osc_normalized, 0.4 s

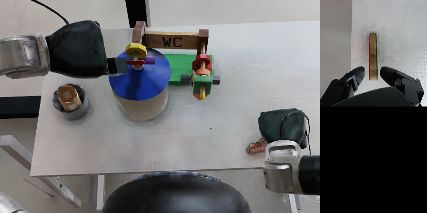R 283 -220 35, 6 -25 -97, 98 20 0, 25, tips -14 69 131, -14 102 128, -50 44 61. L 335 145 234, 16 8 -98, 3 -100 -8, 52, tips 31 55 123, 34 116 129, 53 42 46. Camera -8 5 766, 46 3 -89, 1 -100 -3

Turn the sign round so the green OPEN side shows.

[0.006, -0.005, -0.002, 0.000, 0.000, 0.000, 0.35, 0.000, 0.000, 0.000, 0.000, 0.000, 0.000, 0.000, 0.000, 0.000, -0.010, 0.193, -0.190, -0.082, 0.086, 0.304, -0.23, 0.000, 0.000, 0.000, 0.000, 0.000, 0.000, 0.000, 0.000, 0.000]
